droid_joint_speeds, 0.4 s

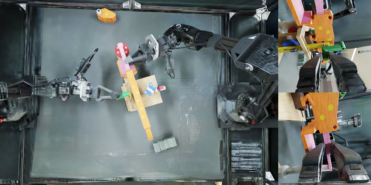R joints -43 30 18 -77 -82 -41, 152 12 167, -55 84 3, 14 6 99, 13. L joints 15 8 60 18 -72 -95, 35 45 169, -5 -100 2, -2 3 100, 12. Camera 10 10 846, 5 -6 -100, 1 -100 6

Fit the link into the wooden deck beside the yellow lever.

[0.00, 0.00, 0.00, 0.00, 0.00, 0.00, 1.00, 0.01, 0.00, 0.00, 0.02, -0.01, -0.01, 1.00]
